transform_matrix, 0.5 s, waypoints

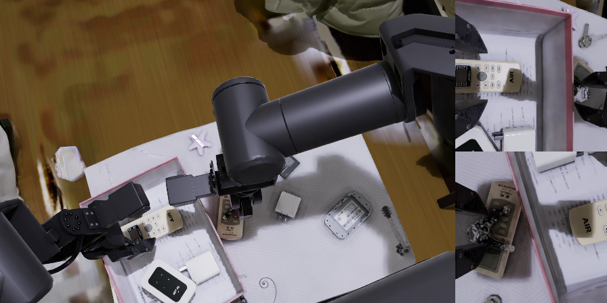R 320 -20 39, -1 0 -100, 99 -10 -1, 39. L 314 179 67, 8 -40 -91, -98 -19 0, 64. Camera 159 55 905, 29 -9 -95, -29 -96 0
right matrix: 0.101 0.995 -0.010 0.320 0.995 -0.101 -0.004 -0.020 -0.005 -0.010 -1.000 0.039; gripper: 0.039
left matrix: 0.174 -0.982 0.079 0.314 -0.895 -0.191 -0.404 0.179 0.412 0.000 -0.911 0.067; gripper: 0.064

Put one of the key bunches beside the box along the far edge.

right matrix: 0.105 0.994 -0.004 0.325 0.994 -0.105 -0.001 -0.020 -0.001 -0.004 -1.000 0.067; gripper: 0.020
left matrix: 0.175 -0.981 0.079 0.314 -0.895 -0.192 -0.403 0.179 0.411 0.000 -0.912 0.067; gripper: 0.065
